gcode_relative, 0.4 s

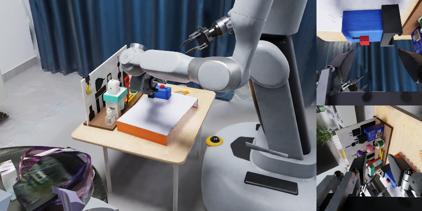R 372 -303 182, 75 46 -47, -54 1 -84, 36. L 408 -56 125, 4 -77 -64, 100 3 2, 72. Camera -54 1102 756, 32 -80 -51, -93 -36 -1

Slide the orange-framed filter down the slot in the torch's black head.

T1 G91 G1 X-11.4 Y7.7 Z-21.4 A3.3 B7.8 C-5.8 S37.5
T2 G91 G1 X-4.3 Y50.1 Z21.8 A2.1 B-2.2 C1.7 S73.1
